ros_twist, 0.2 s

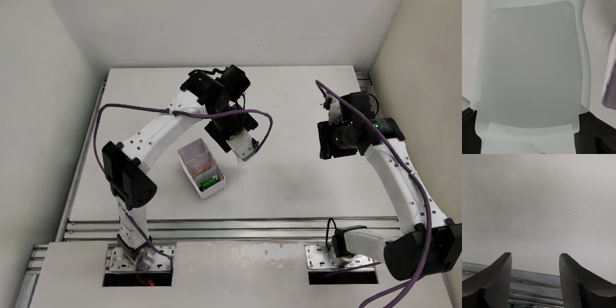R 253 -263 202, 48 9 -87, 17 -99 -1, 38. L 315 24 236, 10 -31 -95, -56 77 -31, 61. Camera -175 21 939, 50 0 -86, -1 -100 -1

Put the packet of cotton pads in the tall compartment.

right_twist: {linear: {x: 0.000, y: 0.000, z: 0.000}, angular: {x: 0.00, y: 0.00, z: 0.00}}
right_gripper: {position: 0.038}
left_twist: {linear: {x: 0.017, y: 0.093, z: 0.046}, angular: {x: 0.34, y: -0.28, z: 0.07}}
left_gripper: {position: 0.021}
